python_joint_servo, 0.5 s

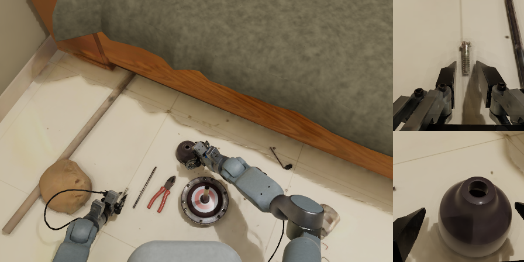R joints -22 70 -53 47 48 1 -13, 579 7 58, 49 60 -64, 78 -63 0, 101. L joints 78 -62 -21 -74 -12 8 20, 396 277 11, 63 -31 -72, -43 -90 1, 23. Camera 61 -7 1445, 40 -2 -91, 0 -100 2
right.servo_j([-0.385, 1.222, -0.919, 0.814, 0.832, 0.018, -0.222])
right.gripper.move(0.101)
left.servo_j([1.364, -1.075, -0.359, -1.287, -0.208, 0.136, 0.355])
left.gripper.move(0.023)

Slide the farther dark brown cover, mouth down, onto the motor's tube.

right.servo_j([-0.386, 1.319, -0.913, 0.638, 0.830, 0.061, -0.262])
right.gripper.move(0.061)
